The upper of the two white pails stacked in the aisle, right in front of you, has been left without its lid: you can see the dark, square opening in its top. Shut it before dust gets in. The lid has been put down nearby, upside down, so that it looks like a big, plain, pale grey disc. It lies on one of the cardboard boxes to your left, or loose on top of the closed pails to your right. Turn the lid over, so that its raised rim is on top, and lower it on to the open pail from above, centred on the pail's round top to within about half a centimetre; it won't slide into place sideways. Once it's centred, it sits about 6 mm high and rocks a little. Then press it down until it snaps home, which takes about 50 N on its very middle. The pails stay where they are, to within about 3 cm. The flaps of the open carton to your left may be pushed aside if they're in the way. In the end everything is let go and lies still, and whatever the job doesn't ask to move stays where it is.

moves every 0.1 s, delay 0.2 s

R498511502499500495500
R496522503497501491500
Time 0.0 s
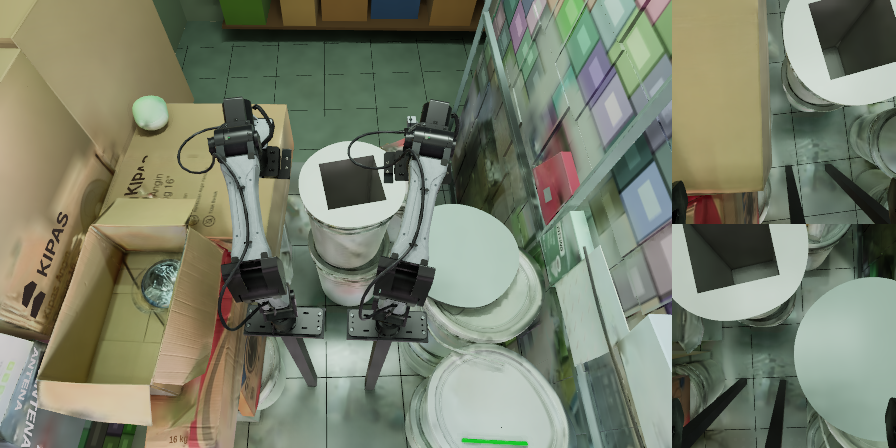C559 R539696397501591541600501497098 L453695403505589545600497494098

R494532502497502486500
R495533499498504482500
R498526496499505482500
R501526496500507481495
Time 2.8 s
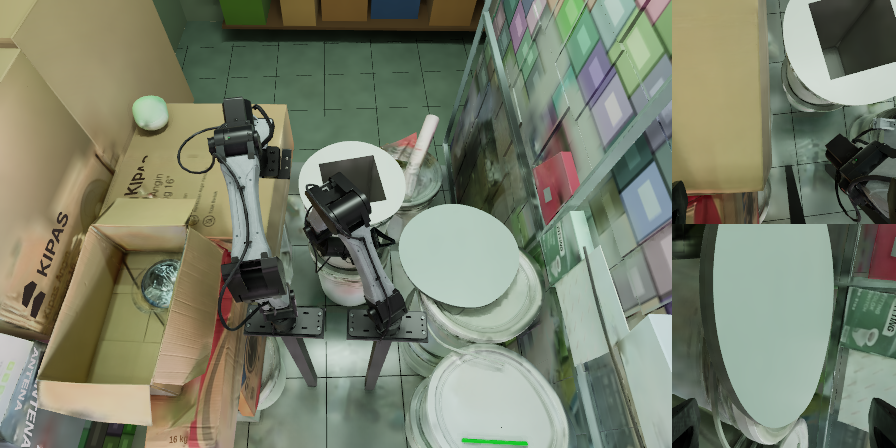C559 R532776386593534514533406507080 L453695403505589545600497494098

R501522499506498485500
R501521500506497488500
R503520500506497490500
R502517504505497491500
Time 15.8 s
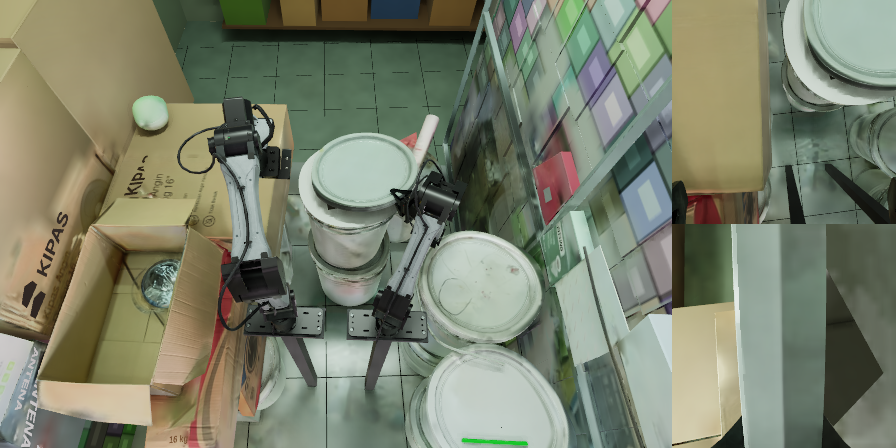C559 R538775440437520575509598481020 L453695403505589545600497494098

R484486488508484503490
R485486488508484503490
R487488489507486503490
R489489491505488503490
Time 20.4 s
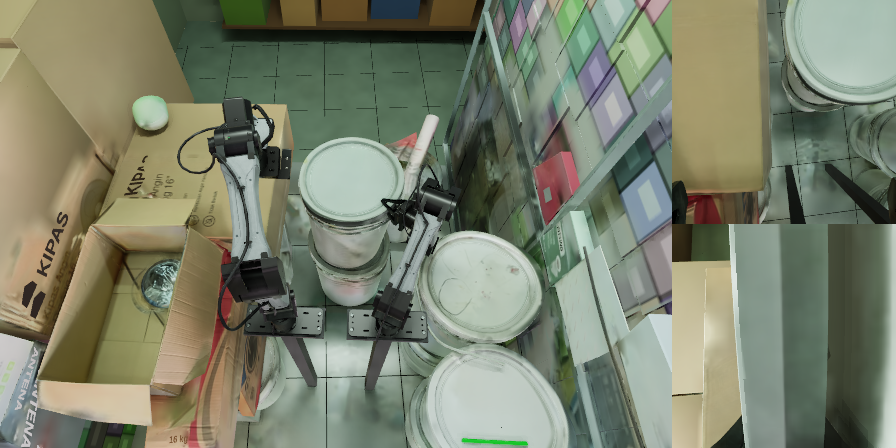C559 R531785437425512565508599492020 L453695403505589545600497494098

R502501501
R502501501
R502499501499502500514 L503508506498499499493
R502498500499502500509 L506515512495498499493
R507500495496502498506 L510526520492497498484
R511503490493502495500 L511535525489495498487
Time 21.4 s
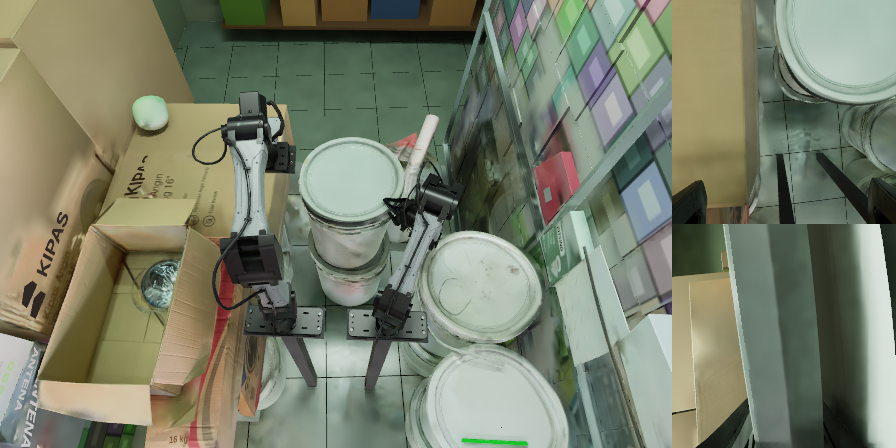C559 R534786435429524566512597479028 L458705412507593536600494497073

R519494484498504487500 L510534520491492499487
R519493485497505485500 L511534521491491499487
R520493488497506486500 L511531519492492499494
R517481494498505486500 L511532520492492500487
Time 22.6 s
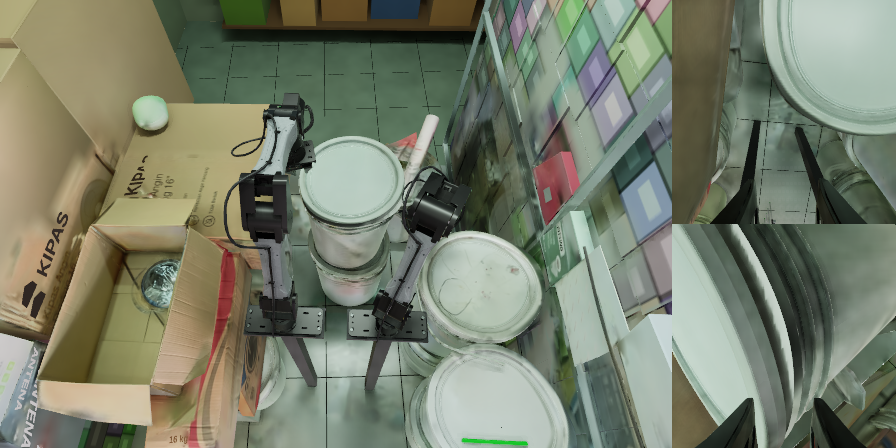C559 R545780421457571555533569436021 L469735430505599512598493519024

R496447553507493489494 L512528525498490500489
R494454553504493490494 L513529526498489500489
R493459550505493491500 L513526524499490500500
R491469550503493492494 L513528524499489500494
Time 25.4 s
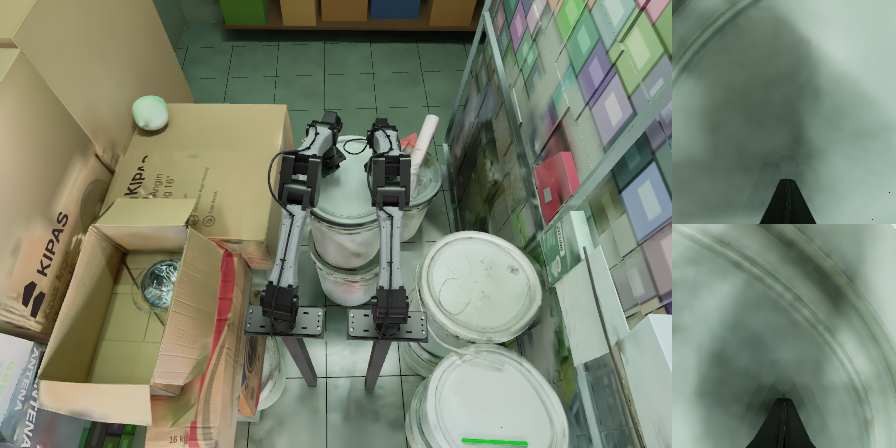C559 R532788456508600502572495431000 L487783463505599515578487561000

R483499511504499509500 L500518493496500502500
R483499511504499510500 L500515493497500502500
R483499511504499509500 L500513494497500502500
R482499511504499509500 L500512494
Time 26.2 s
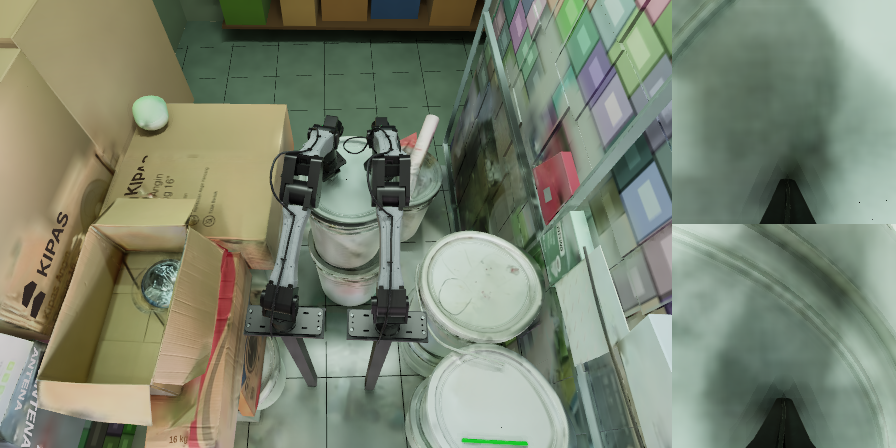C559 R532788459507600505572498431000 L487787461504599512579490561000

R488500502501499506500 L499503499
R491500501501499504500 L499502499
R495501500 L499502499
R497501498
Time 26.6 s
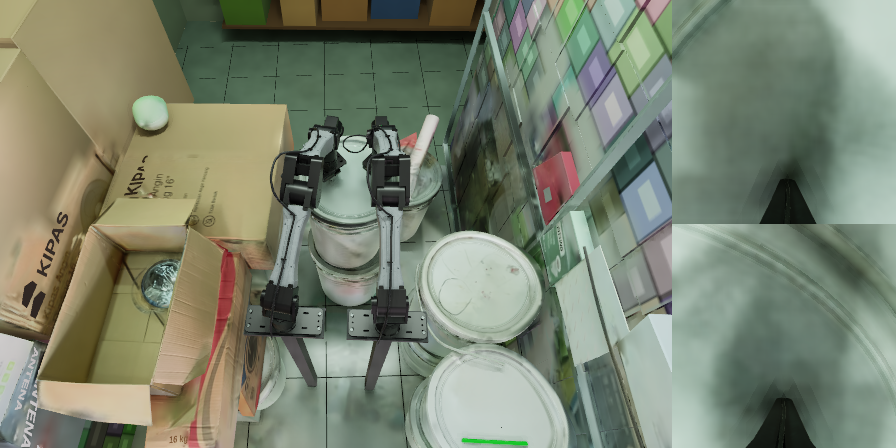C559 R529788460502600507573503431000 L487788461503599512579490561000

R499501497
R499501497
R499511490496500501500 L498511493497500500500
R499521485493500500500 L497522488494500501500
R499530482491500500500 L496531484492500501500
R499533482492500500500 L496534484493500501500
R499540479490500500500 L496541481491500502500
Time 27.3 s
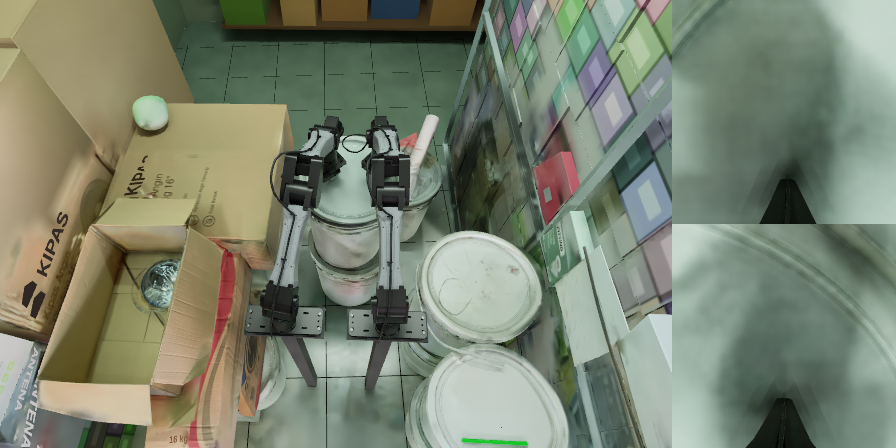C559 R528788460501600507573504432000 L487788461503599511579491561000

R499547476489500500500 L495548478490500502500
R499552474488500501500 L495553476489500502500
R499557472487500501500 L494557474488500502500
R499562470486500500500 L494562472487500502500
R499564470486500500500 L494563472487500502500
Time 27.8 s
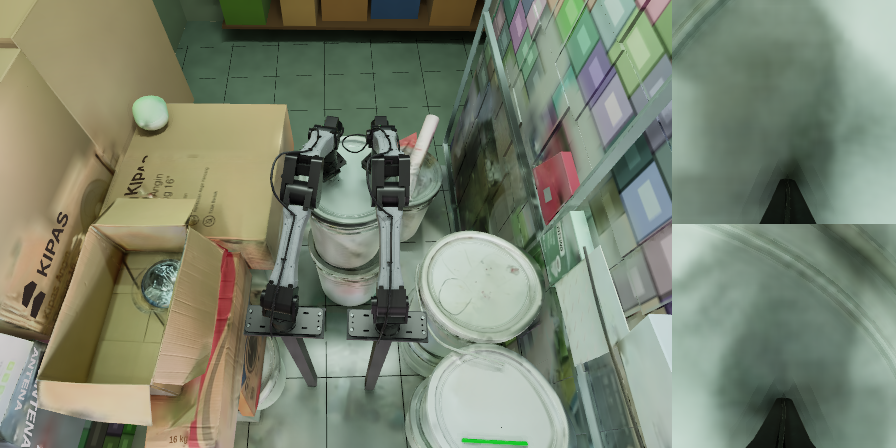C559 R528788460501600508573504431000 L487788461503599511579491561000

R499567468485500501500 L493566470487500503500
R499567467486500500500 L493566469487500503500
R499568467486500500500 L493564469487500502500
R499569467485500500500 L493565469487500502500
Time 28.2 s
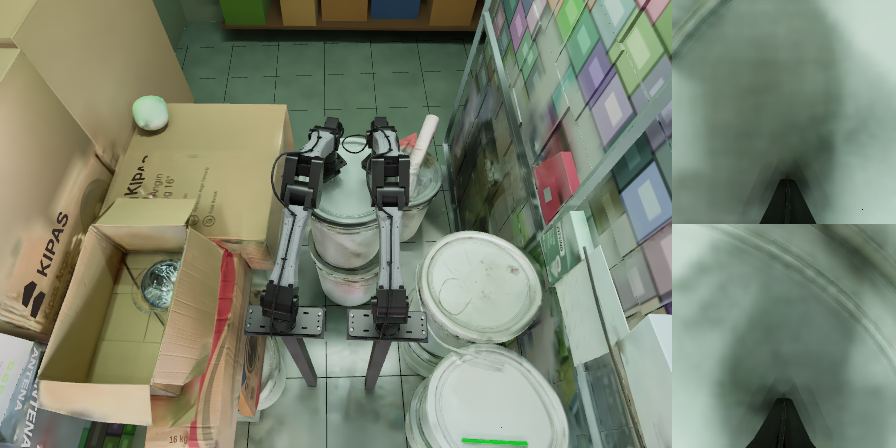C559 R528789461501600507573504431000 L487789461503599511579491561000

R499570466485500500500 L493565469487500502500
R500571466485500500500 L493566469487500502500
R499572465485500500500 L493567469487500503500
R499573465485500500500 L493568469487500503500
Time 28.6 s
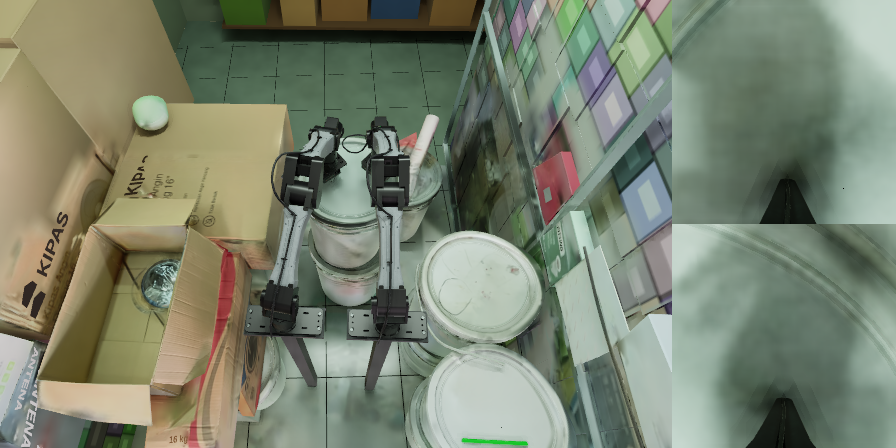C559 R528789461501600508573505431000 L487789461503599511579491561000

R499574465485500500500 L493568469487500502500
R499575465485500500500 L493567469487500502500
R499581464484500500500 L493567469487500502500
R500580464485500500500 L493568469487500502500
R500579464485500500500 L493568469487500502500
R499585463484500500500 L493569469487500503500
R500500500500500500500 L500500500500500500500
R500500500 L500500500
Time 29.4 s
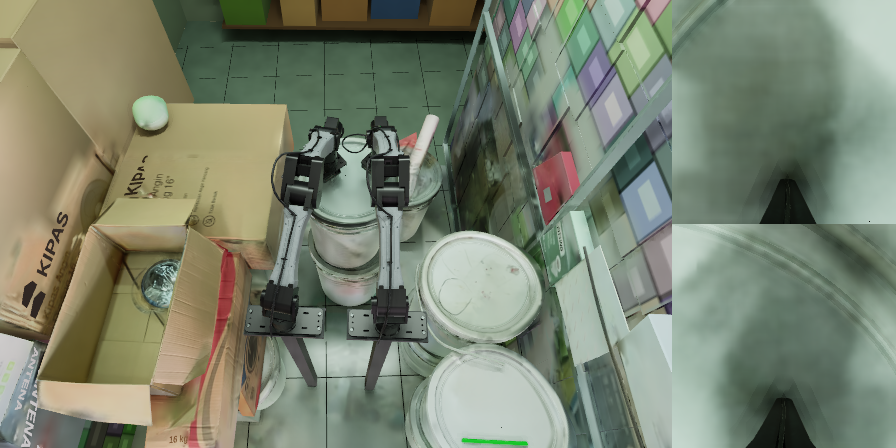C559 R528789462501600509573506432000 L487789462503599511579491561000

R500499500 L500499500
hold
L500499502
R503499500
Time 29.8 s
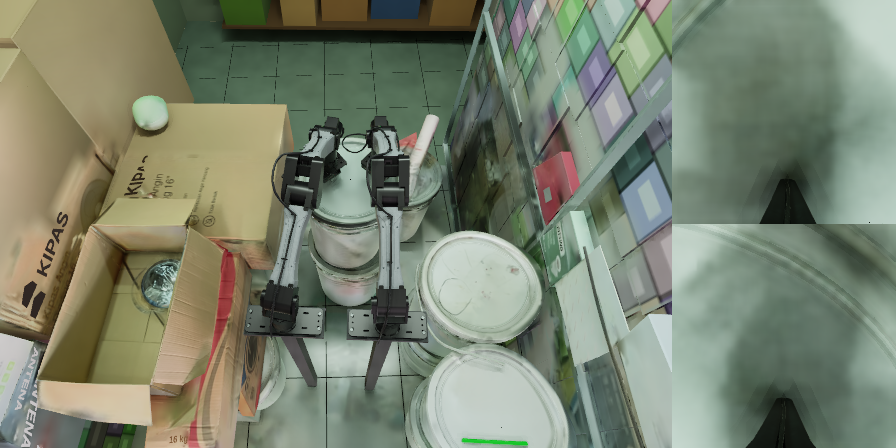C559 R527789462500600509573506432000 L487789461503599510579491561000

R504499500
R504499501
R504499501
R504499501
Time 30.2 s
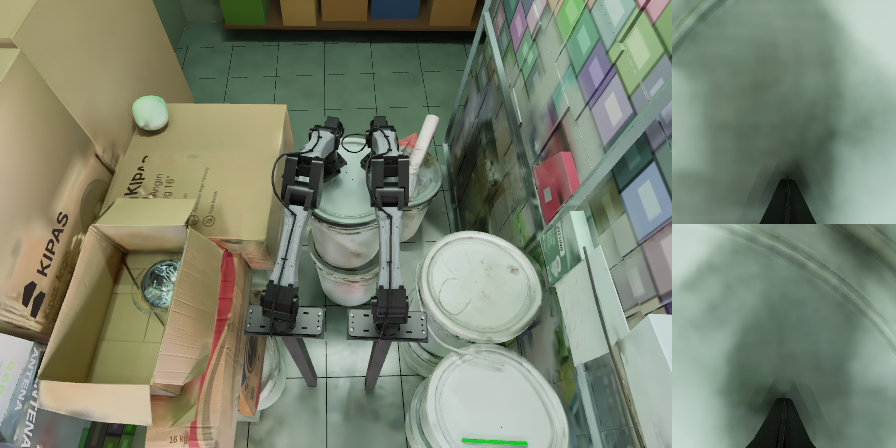C559 R527789462500600508573506432000 L487789462503599510579491561000

R503499501
R503499501
R504482499 L500483499
R505464498 L499467498
R508448496503500500517 L499452497503500499514
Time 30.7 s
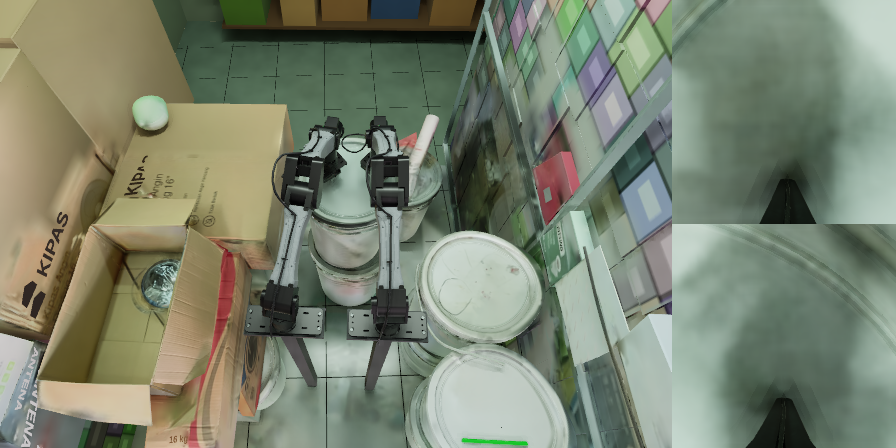C559 R527789461500600507573505432000 L487789461503600509579492561000

R511434500507500500517 L500437503507500498513
R515423496508500500540 L498424499508500498538
R521420489507500499529 L497418495509500498529
R525429480506500499537 L495424487508500498538
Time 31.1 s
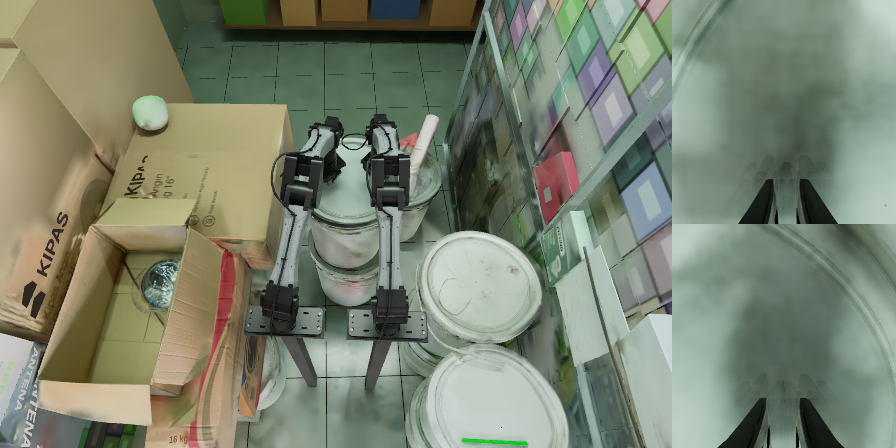C559 R528779457500600504573503432031 L486782457502600504579496562028

R526439473505499499524 L493432479506500498525
R526447466504499500530 L491441471505500499531
R526450463503499500519 L490445468505500499520
R525455462504499500520 L490449466505500499522
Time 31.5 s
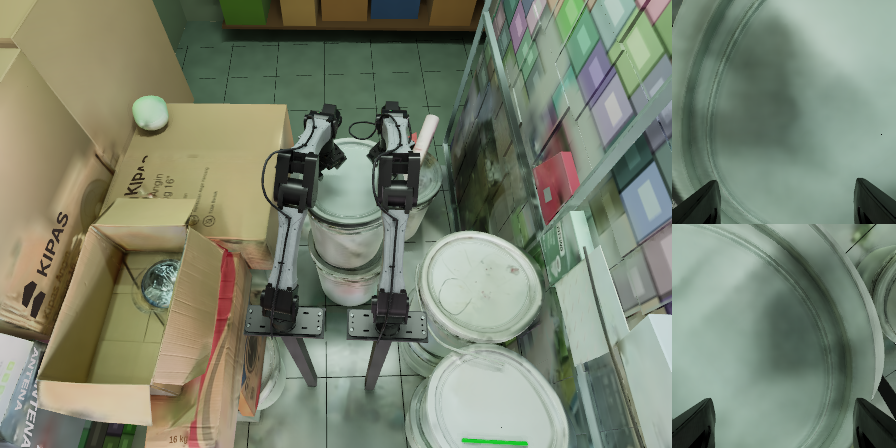C559 R535764450500600505572504431078 L485766450502600506579495562076

R524458462504498499512 L490453467506500498513
R518466471504498499506 L492461475506500498506
R517469472505498499500 L493465476507500498500
R516473470504498500500 L494470476506500498500
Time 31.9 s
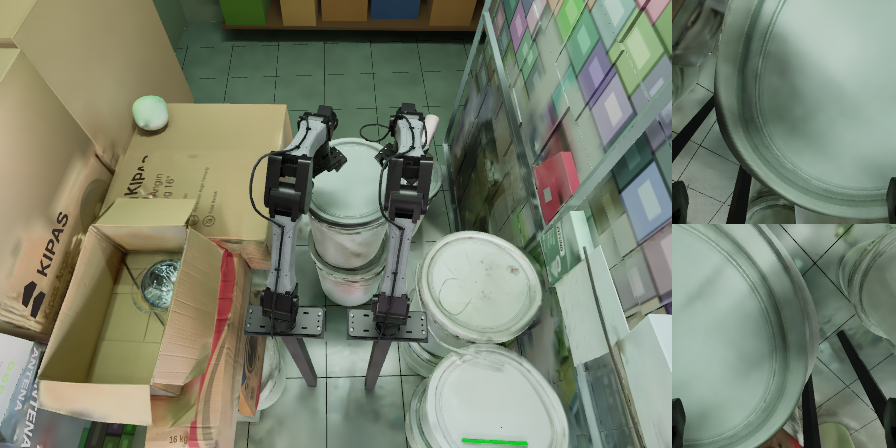C559 R542755439500600505572503430097 L482757438502600505579496562097

R516474469504498500500 L493471475506500498500
R512476480505498499500 L496473486507500498500
R509479483505498499500 L496475488507500498500
R508482483505498499500 L496478488506500498500
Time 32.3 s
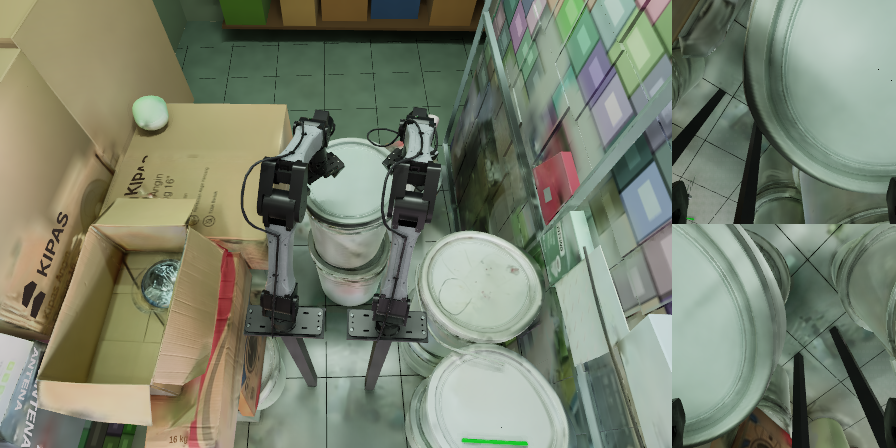C559 R546751430500600505572503431097 L480753430502600506579495562097

R509482481505499499500 L496479486506500498500
R509481484505499499500 L497479489506500498500
R507481487505499499500 L497479491506500498500
R506483487504499499500 L497480492506500498500
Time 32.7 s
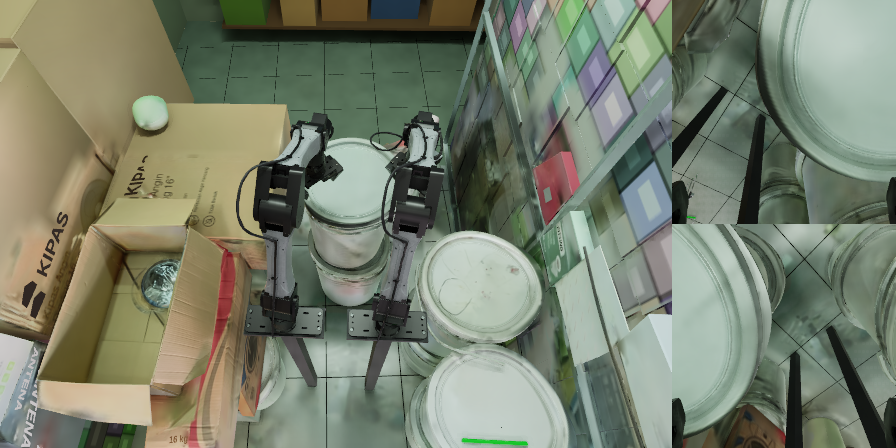C559 R548750426500600505572504431097 L480752426502600506579495562097

R506484487504499499500 L498481492506500498500
R507483487504500499500 L498481492506500498500
R506483488505500499500 L498481493506500498500
R505484490505500499500 L498482495506500498500
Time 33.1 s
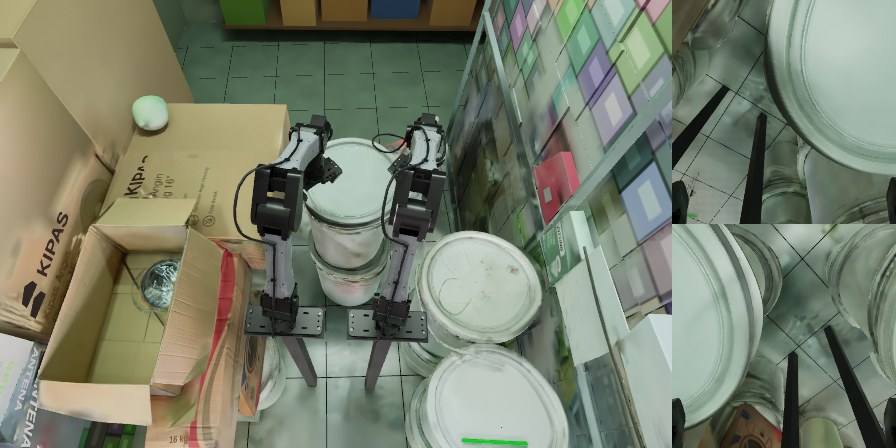C559 R549750424500600505573503431097 L479751423502600505579495562097

R504485492504499500500 L499483497506500498500
R503486494504499500500 L499484498506500498500
R503487495504499499500 L499484499506500498500
R502487495504499499500 L499484499506500498500
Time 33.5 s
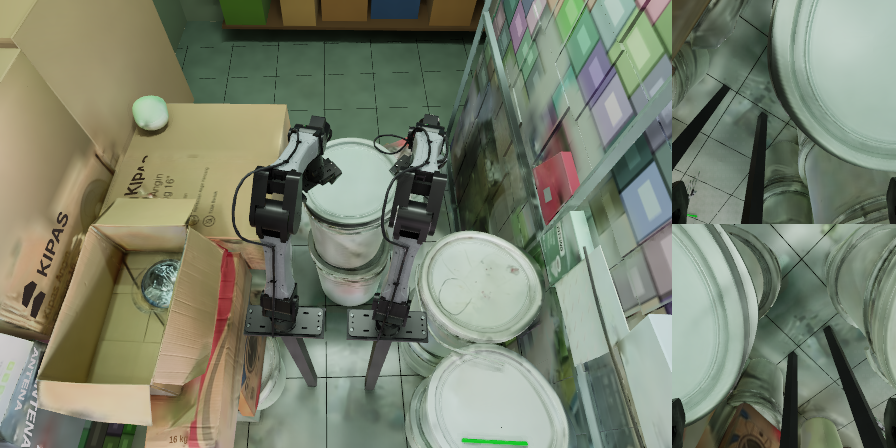C559 R550749423500600506573504431097 L479750422502600505579495562097

R502487495504500499500 L499484500506500498500
R502488496504500499500 L500485500506500498500
R502492498 L500490500504500499500
R501497499 L499496499
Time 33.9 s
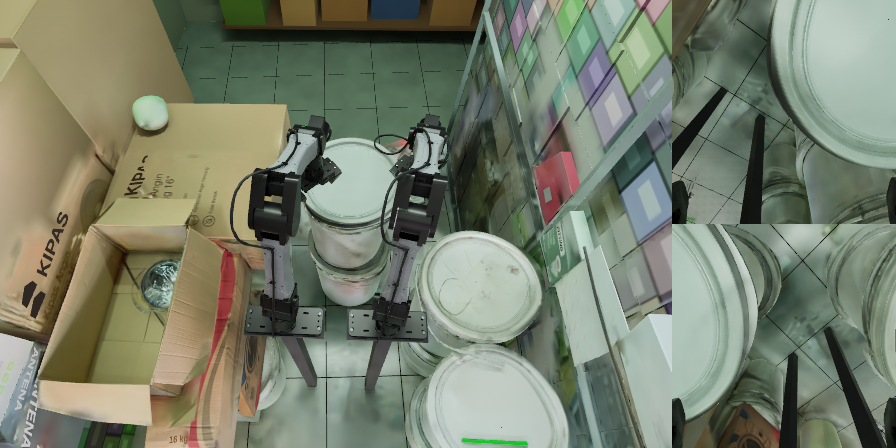C559 R550746422500600508573505432097 L479747422503599510579492561097

hold
hold
hold
hold
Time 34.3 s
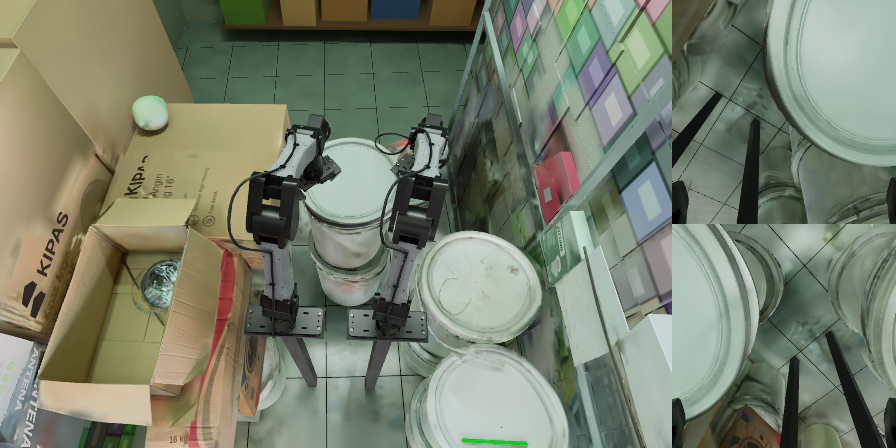C559 R551746421501600509573506432097 L479746422503599511578491561097

hold
hold
hold
hold
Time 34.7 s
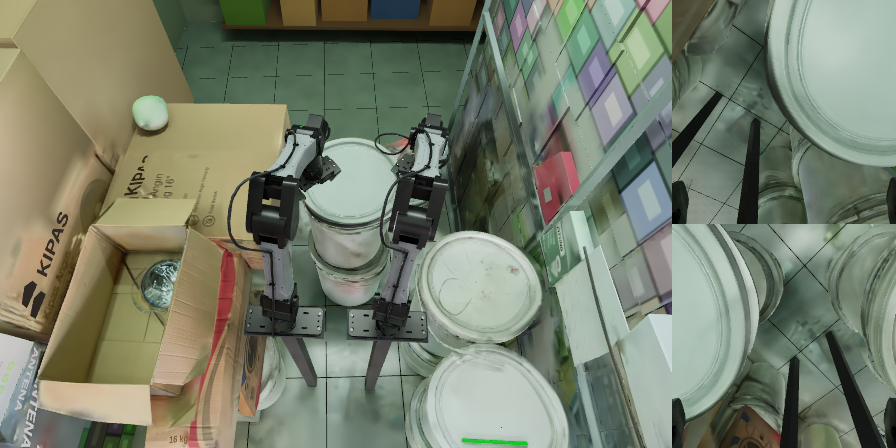C559 R551746421501600509573506432097 L479746422503599511578491561097

hold
hold
hold
hold
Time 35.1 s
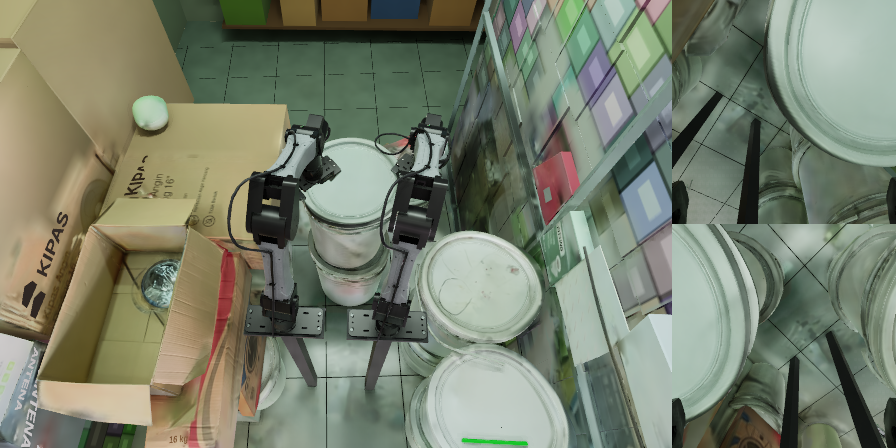C559 R551746421501600509573506432097 L479746422503599511578491561097

hold
hold
hold
hold
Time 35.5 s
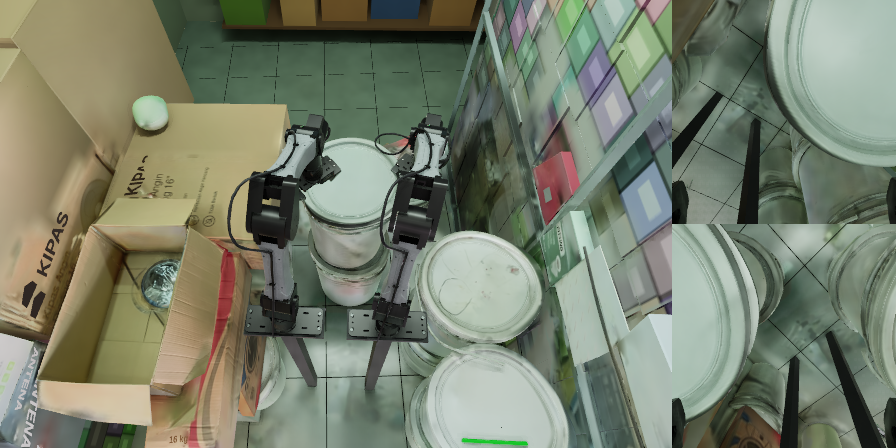C559 R551746421501600509573506432097 L479746422503599511579491561097

done
